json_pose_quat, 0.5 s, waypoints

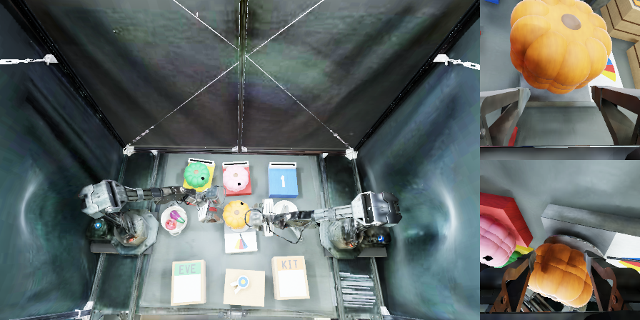R 69 -65 91, 27 62 -73, -94 0 -34, 62. L 72 78 94, -21 -77 -60, -95 0 33, 65. Camera -227 4 1244, 44 0 -90, 1 -100 1
{"right": {"position": [0.069, -0.065, 0.091], "rotation": [0.346, -0.696, 0.618, 0.115], "gripper": 0.062}, "left": {"position": [0.072, 0.078, 0.094], "rotation": [0.403, 0.680, -0.582, 0.191], "gripper": 0.065}}

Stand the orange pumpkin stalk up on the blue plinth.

{"right": {"position": [0.067, -0.043, 0.093], "rotation": [0.350, -0.691, 0.622, 0.118]}, "left": {"position": [0.070, 0.058, 0.088], "rotation": [0.407, 0.688, -0.573, 0.181]}}
